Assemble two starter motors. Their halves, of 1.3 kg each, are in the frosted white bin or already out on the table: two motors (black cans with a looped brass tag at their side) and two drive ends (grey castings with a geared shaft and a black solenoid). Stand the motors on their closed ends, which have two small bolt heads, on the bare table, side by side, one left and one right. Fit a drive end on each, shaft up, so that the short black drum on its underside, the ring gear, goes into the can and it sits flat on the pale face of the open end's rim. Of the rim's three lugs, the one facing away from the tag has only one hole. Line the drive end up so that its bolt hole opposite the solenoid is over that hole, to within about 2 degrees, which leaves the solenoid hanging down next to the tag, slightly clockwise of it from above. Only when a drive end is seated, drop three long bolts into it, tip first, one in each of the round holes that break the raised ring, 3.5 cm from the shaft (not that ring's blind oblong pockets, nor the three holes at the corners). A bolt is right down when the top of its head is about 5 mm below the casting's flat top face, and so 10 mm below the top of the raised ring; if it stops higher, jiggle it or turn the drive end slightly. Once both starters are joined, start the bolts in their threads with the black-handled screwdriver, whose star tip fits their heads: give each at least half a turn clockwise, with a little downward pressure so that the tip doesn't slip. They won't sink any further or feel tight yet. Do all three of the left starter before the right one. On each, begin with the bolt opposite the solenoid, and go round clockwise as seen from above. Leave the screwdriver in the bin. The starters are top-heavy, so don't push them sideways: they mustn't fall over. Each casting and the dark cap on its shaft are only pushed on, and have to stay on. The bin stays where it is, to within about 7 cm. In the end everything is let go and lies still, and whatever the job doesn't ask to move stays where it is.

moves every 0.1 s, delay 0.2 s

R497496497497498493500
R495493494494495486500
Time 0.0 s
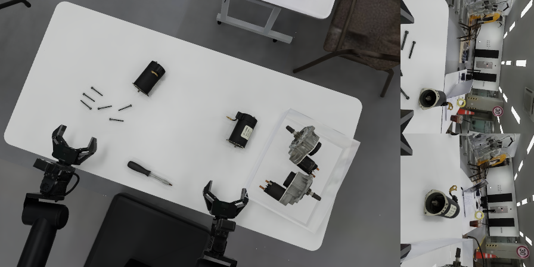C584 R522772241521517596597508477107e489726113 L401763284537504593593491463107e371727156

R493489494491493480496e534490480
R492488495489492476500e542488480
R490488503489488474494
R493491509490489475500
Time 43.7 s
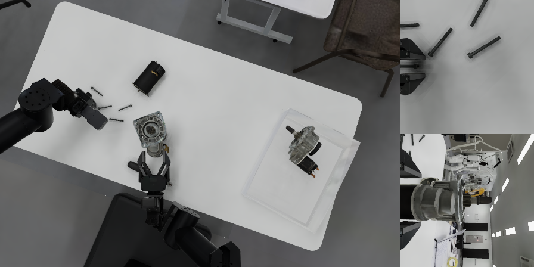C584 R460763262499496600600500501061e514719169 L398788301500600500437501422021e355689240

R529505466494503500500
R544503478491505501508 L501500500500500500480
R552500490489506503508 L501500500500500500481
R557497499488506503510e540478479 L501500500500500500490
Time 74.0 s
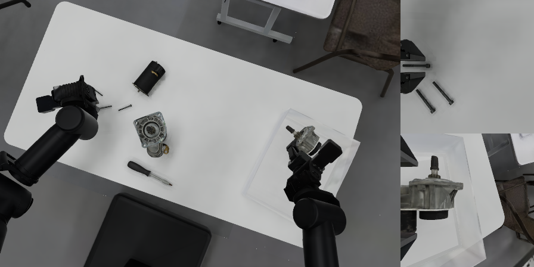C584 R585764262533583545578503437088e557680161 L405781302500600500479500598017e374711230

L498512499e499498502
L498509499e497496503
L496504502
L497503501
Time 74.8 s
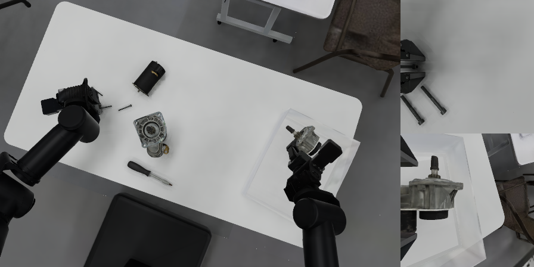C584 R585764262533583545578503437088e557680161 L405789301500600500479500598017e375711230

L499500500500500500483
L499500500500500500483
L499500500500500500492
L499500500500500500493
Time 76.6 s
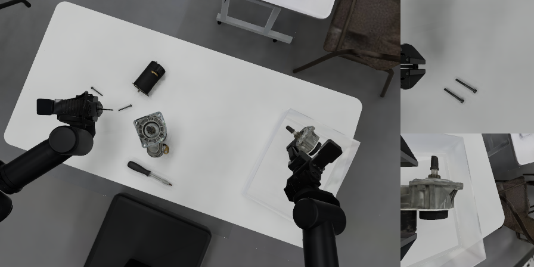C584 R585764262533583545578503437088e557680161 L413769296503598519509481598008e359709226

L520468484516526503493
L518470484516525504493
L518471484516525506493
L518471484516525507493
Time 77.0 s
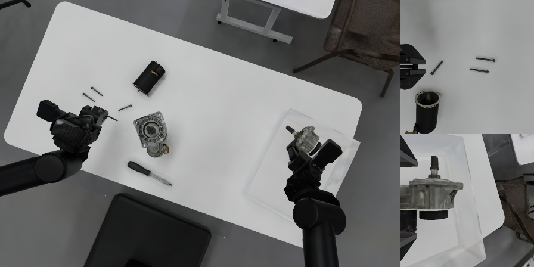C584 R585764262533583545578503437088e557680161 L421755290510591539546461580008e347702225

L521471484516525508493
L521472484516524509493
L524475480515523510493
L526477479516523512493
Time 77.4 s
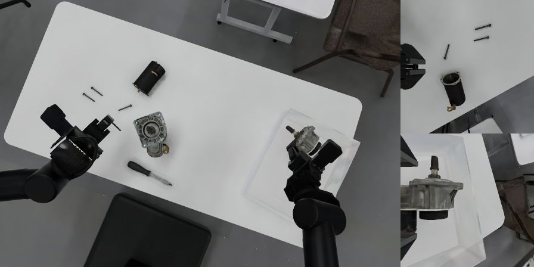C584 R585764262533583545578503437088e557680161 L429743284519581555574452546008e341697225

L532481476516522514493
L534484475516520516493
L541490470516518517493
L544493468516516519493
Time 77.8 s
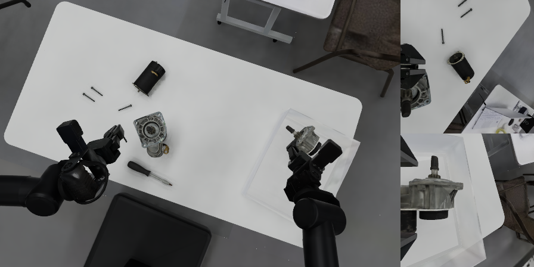C584 R585764262533583545578503437088e557680161 L440734275523571567592462508008e343696228

L543499469513514516493
L526498483507506508493
L521501482505501510493e562600380
L518505480504499511493e568582387
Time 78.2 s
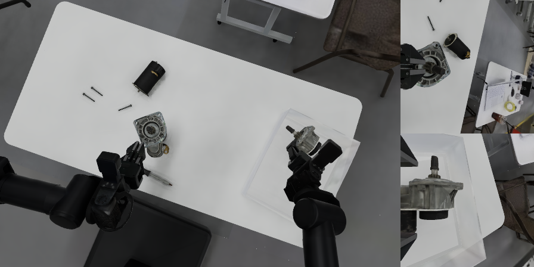C584 R585764262533583545578503437088e557680161 L456731264524560576597486480008e359705228

L516511478502497512493e565554407
L507513485499497507493e540525444
L503507492496499500493
hold
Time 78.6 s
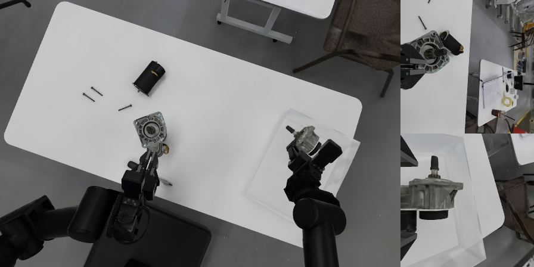C584 R585764262533583545578503437088e557680161 L464731258519556581597500477008e376728200

hold
hold
hold
L502499507508499499493
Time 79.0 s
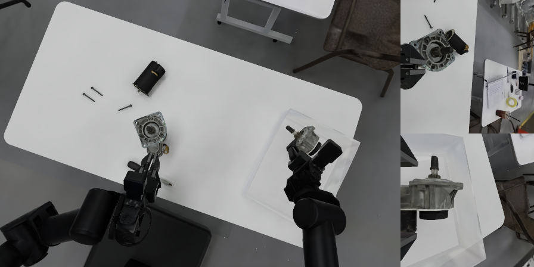C584 R585764262533583545578503437088e557680161 L464732257518558580598500478008e378729196

L503499515516499497493
L505503514519501497493
L504504514521501497493e484499494
L505504514522501497493e489500493
L504507512522501496493
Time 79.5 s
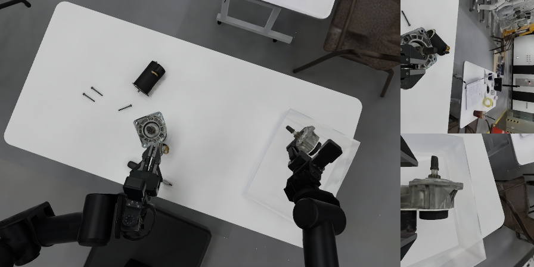C584 R585764262533583545578503437088e557680161 L466729264519535592598499480008e374729197

L505507514519501497493
L505507516515501499493
L504508514509500499493
L504514510
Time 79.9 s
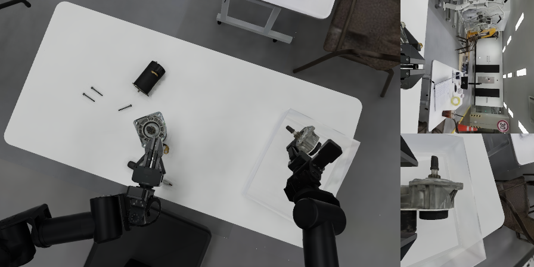C584 R585764262533583545578503437088e557680161 L467730269521507598598499479008e371728196

L504509505
L502502502
hold
hold
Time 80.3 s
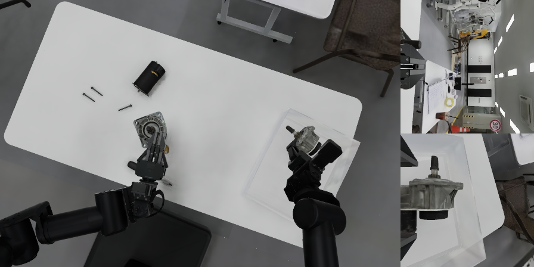C584 R585764262533583545578503437088e557680161 L468734273520500598598500480008e373728198

hold
L501503500
L501506500499501500493
L501506500
L500506500
L500508499
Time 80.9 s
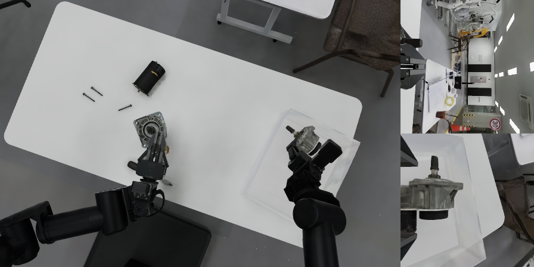C584 R585764262533583545578503437088e557680161 L469735274521500598598500479008e374728198

L501506499
L501507499e499499505
L500507499e499498505
L499505500
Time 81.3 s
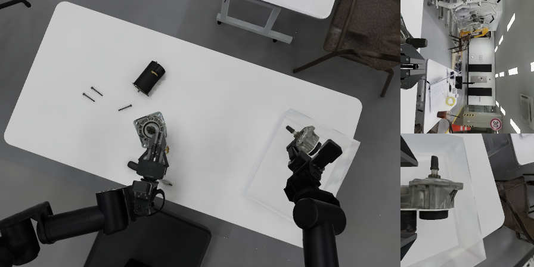C584 R585764262533583545578503437088e557680161 L469737274521500598598500479008e374728198

L499506500
L499509500
L500509500
L500507499
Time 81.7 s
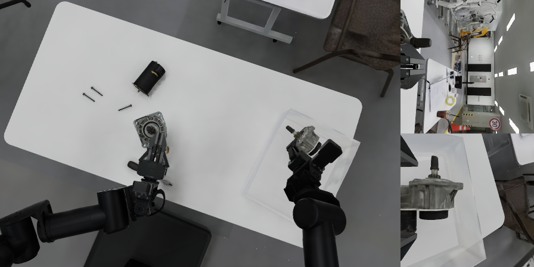C584 R585764262533583545578503437088e557680161 L469739274521499598598499479008e374728199

L500507499
L500507499
L500504499
Le499498505
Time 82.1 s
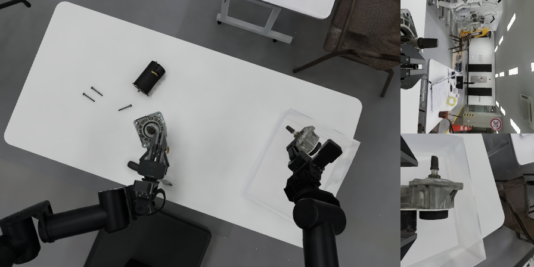C584 R585764262533583545578503437088e557680161 L468741274521500598598500479008e375728198

Le498498505
hold
hold
hold
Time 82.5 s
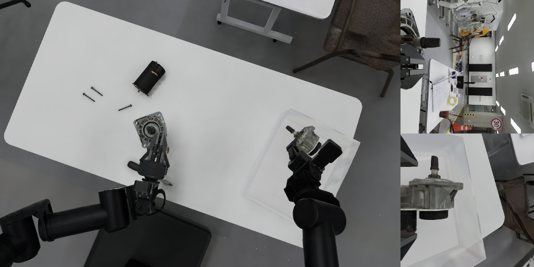C584 R585764262533583545578503437088e557680161 L469742273521500598598500479008e375728199

L500501500500500500514
L500500500500500500510
L500500500500500500508
hold
hold
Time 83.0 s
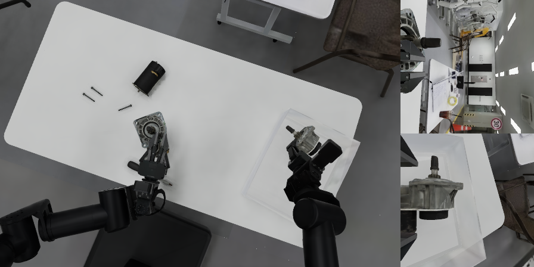C584 R585764262533583545578503437088e557680161 L469742273521500598598500479017e375728199

hold
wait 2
L496492492
L492485484500501501500
L485486488500503509506
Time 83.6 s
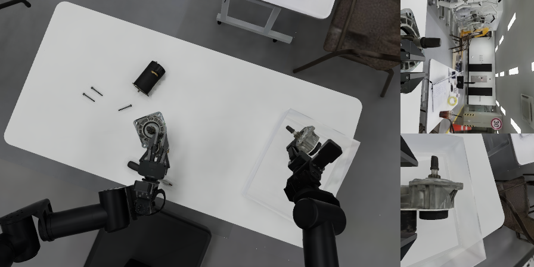C584 R585764262533583545578503437088e557680161 L468741273521500598598500479017e373728200

L478489496500505516506
L473489505501506521513
L471489510502508525510
L471488513503509527515
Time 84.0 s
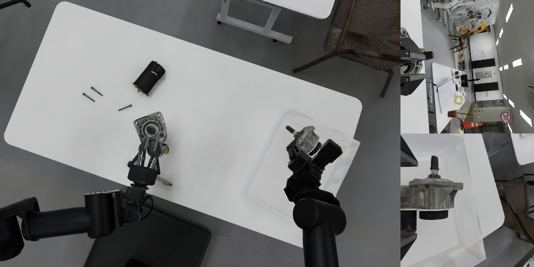C584 R585764262533583545578503437088e557680161 L461737270526505596595516474024e363724202

L472489514503509527511e467473520
L475490514504509526516e472473519
L475491514504510526511
L476492514505511527515
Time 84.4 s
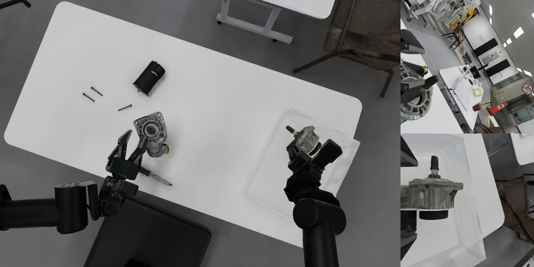C584 R585764262533583545578503437088e557680161 L450735274535515593577552463041e348713211

L477492513505511527511
L479493512505511526515
L480492513506512526511
L480496514506512526515
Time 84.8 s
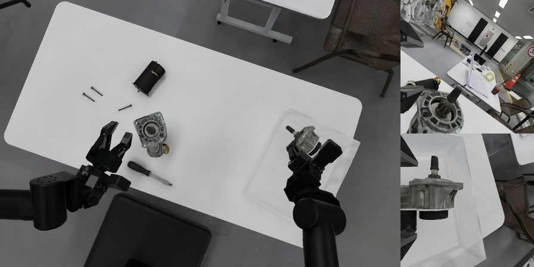C584 R585764262533583545578503437088e557680161 L440734279541525587543579457058e339700220

L481497516507512526511
L483500517507513526515
L485503519506513526511
L489507521506513526511
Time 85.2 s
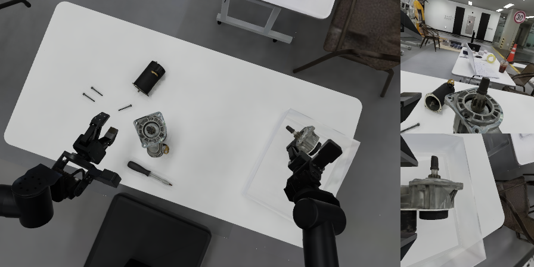C584 R585764262533583545578503437088e557680161 L433733284546535582502592460075e334686227

L494509522507513525507
L498512521507513525500
L502514520507514525500e507494509
L507515518507515524500e509496510
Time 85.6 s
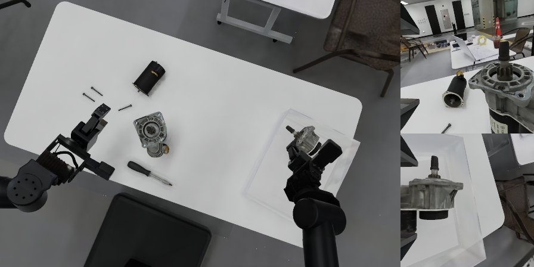C584 R585764262533583545578503437088e557680161 L429736291547544577465589470087e333677230

L507517517506514524500
L510515517506515524500
L512513518507515524500
L512514518507515524500
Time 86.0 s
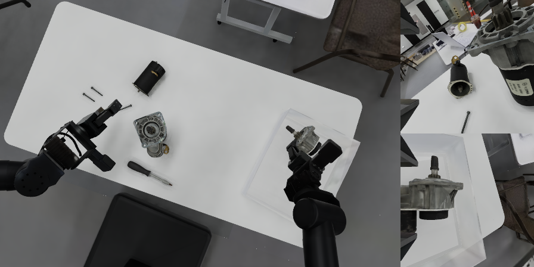C584 R585764262533583545578503437088e557680161 L432744298545556570427568492088e338674236

L514515517507516524500
L513514518506517523500
L514515518506517523500e528495516
L514515521507517523500e533497516
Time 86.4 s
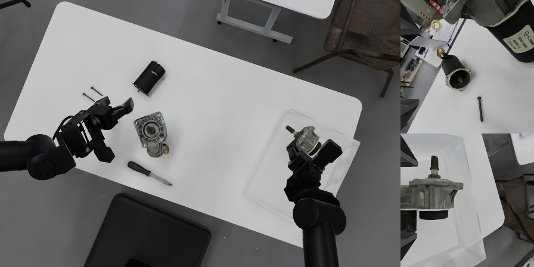C584 R585764262533583545578503437088e557680161 L437752304540565565409538517088e347671243

L516517520505517523500
L517517521505517523500
L518518521505517522500
L516518519504515519500
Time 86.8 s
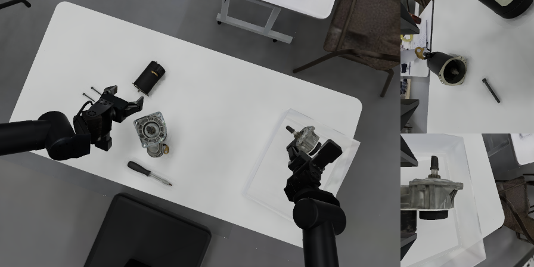C584 R585764262533583545578503437088e557680161 L442760311532573561410504542088e361669249

L514517518503513516500
L512519519502508509500
L512521520501503503500
L505517509
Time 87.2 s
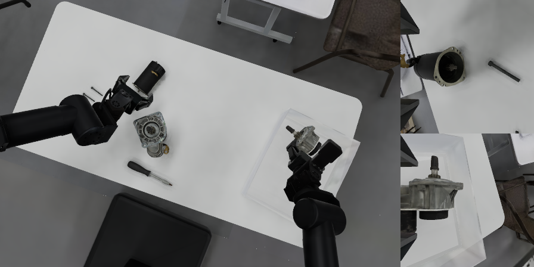C584 R585764262533583545578503437088e557680161 L448767318526577558422481560088e379668253

L501508500
L500502499
hold
hold
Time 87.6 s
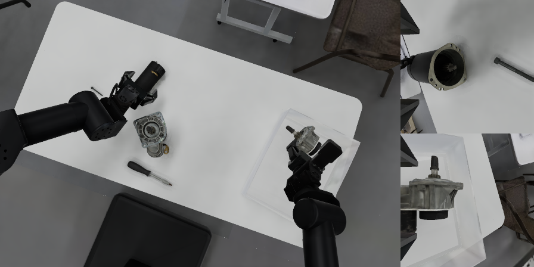C584 R585764262533583545578503437088e557680161 L450772322525577558423480561088e386672252

L503512508
L506523516
L507527515
L506525513500499501500
L504519510
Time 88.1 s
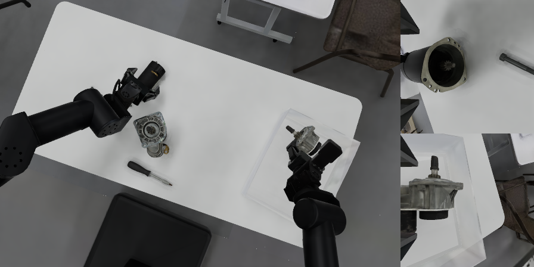C584 R585764262533583545578503437088e557680161 L452777327526577558423480561088e392677251

L503514506
L501508503
L501503500
L500501499500500500460
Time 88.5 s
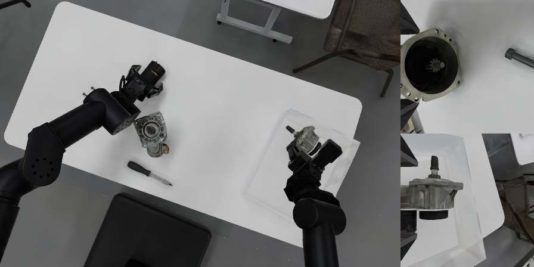C584 R585764262533583545578503437088e557680161 L454783331525577559423479560088e402685246

L500501500500500500460
L500500500500500500460
L500500500500500500460
L500500500500500500460
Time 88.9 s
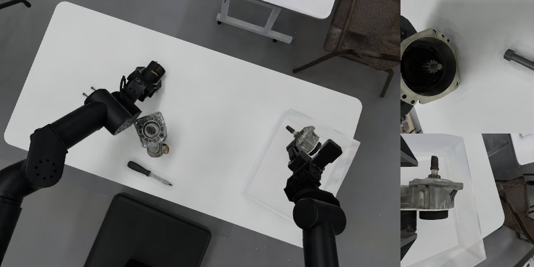C584 R585764262533583545578503437088e557680161 L454784331525577558423479560063e403686245

L500500500500500500460
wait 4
L499488500
L498476500
L493470505499494494490
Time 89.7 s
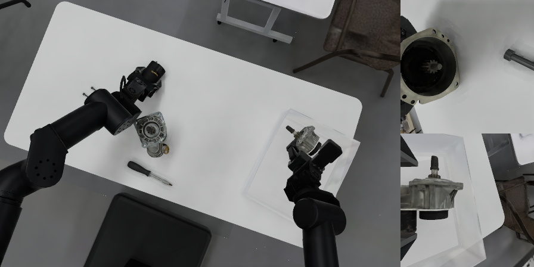C584 R585764262533583545578503437088e557680161 L454784330524578558423479560063e402685246

L490466513499488488490
L486469514497483485490
L484474512496481483490
L485478511496481482490
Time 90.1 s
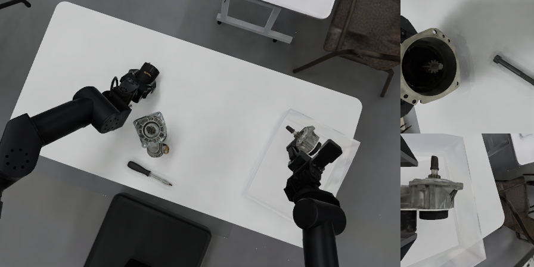C584 R585764262533583545578503437088e557680161 L448779328524580556415489552063e391679250

L484481511496480483490
L484484509495480483490
L486485508495480483490
L486485509496479484490
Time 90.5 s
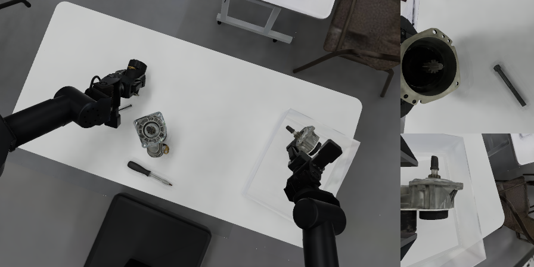C584 R585764262533583545578503437088e557680161 L440774328526579555405513527063e378678251

L486486509496479484490
L487486508495479484490e478509492
L487486509496479484490e479510491
L487487509496479484490
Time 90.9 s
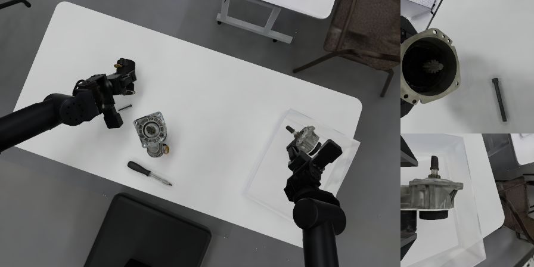C584 R585764262533583545578503437088e557680161 L433773328526579555406534495063e368680248

L487488508496479485490
L487487508496478485490
L488486507497478485490
L488486506497479485490
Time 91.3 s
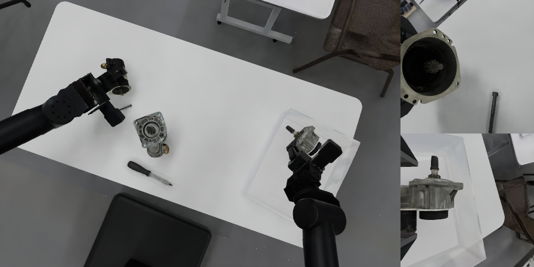C584 R585764262533583545578503437088e557680161 L426772329525580555421550464063e361684245

L489487506497479485490
L489486506498478486490
L489485505499478486490
L491485503499479486490
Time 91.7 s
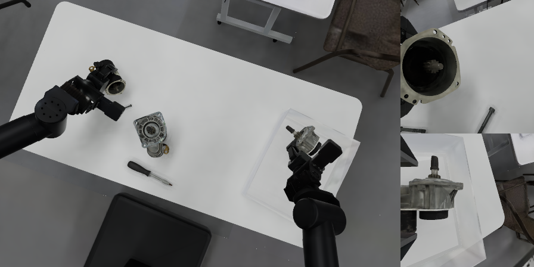C584 R585764262533583545578503437088e557680161 L419772328522580556448558437063e356687242

L491486502500478487490
L492485501501478487490
L493486499500478487490
L494486498501478487490e497515489
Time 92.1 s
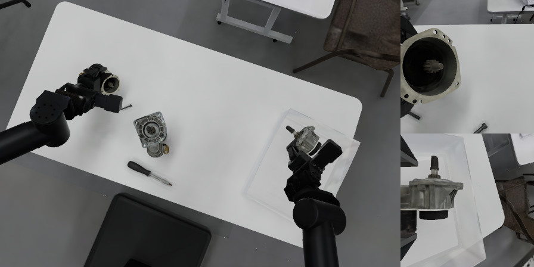C584 R585764262533583545578503437088e557680161 L414771326516580558482560422063e353690238

L495485498502478487490e499518487
L499487495502478486490
L499488494502477487490
L499487494503477488490
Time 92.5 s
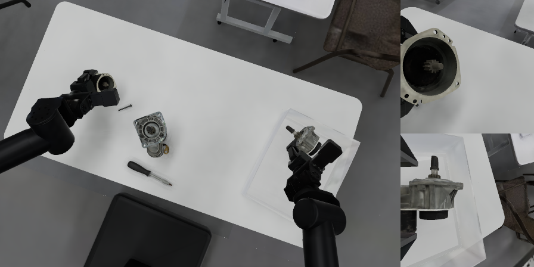C584 R585764262533583545578503437088e557680161 L410770321510579560519558421063e352696234

L500487494504477487490
L501489493505477487490
L501490492505477487490
L502491491505476487490
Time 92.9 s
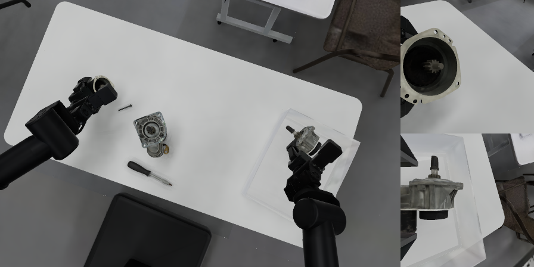C584 R585764262533583545578503437088e557680161 L408769316501578563552553433063e356707227

L502491491505476487490
L501492490506476487490
L500492490507476488490
L500493489507476488490
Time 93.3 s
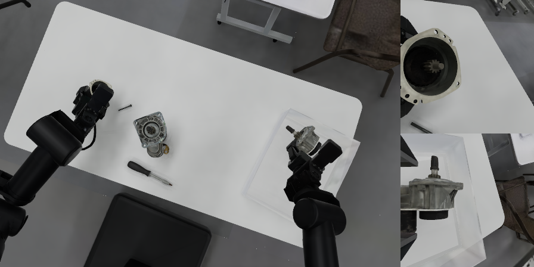C584 R585764262533583545578503437088e557680161 L409768310492575565579545458063e368720214

L501492488508476488490
L501492487509476488490e526511467
L500493486510476488490e519508468
L497495486510477489490
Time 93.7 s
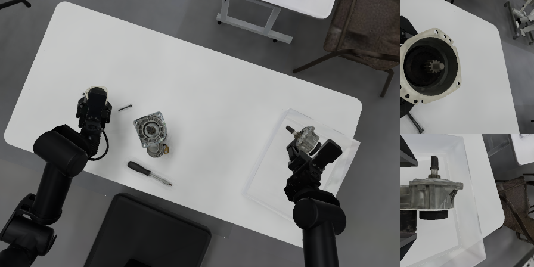C584 R585764262533583545578503437088e557680161 L410768303481572567594534490063e383729199

L499495484511477489490
L501496482511478489490
L501498480511479490490
L502501480510483491490
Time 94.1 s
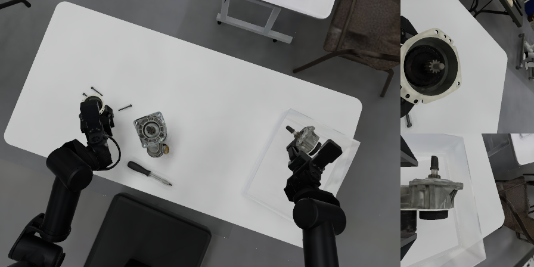C584 R585764262533583545578503437088e557680161 L410767296469567568595517526063e387731187

L503503480509486493490e492501484
L501508487506492496490e489500494
L501512494503498500490
L498504500
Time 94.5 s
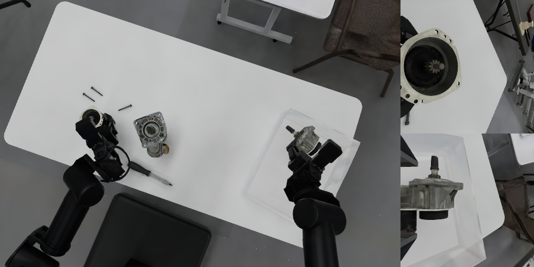C584 R585764262533583545578503437088e557680161 L411770287461563567587501549063e385732179

L499495504e495500504
L499491506e496500505
L499491506
L499491507
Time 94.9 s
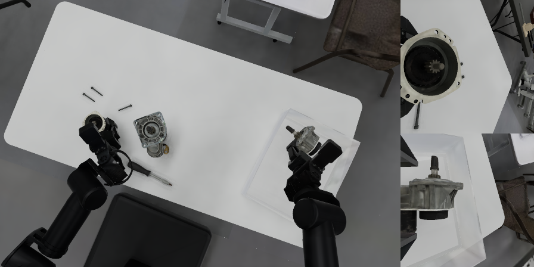C584 R585764262533583545578503437088e557680161 L411774285461563567587502549063e382732178

L499491507
L499493505
L499495503
L499497502
